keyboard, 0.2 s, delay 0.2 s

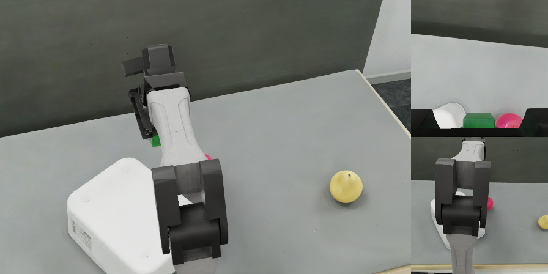R -100 797 756, -23 79 57, 92 -1 38, 35. Camera 961, 0 73 69, 100 0 0

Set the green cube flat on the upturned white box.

> d1 f1 s50 q2 x6
